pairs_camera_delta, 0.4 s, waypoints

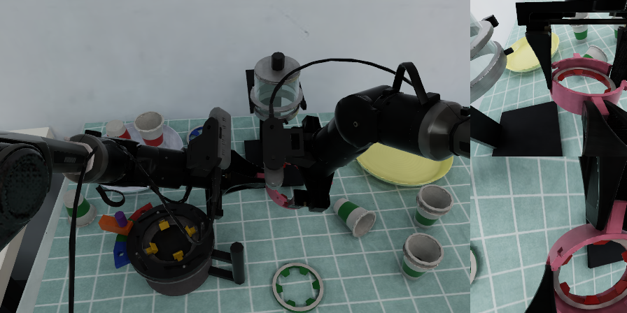R 94 37 637, -27 41 87, 0 -91 43, 76. L 37 33 628, 93 16 33, 0 90 -43, 10. Camera 586, -4 -68 -73

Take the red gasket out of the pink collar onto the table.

R: position x=+4 y=-5 z=-14 rotation rx=+0.6 ry=-0.2 rz=+0.1 grip=-6 | L: position x=+1 y=+1 z=+0 rotation rx=-0.1 ry=-0.4 rz=-0.3 grip=-10
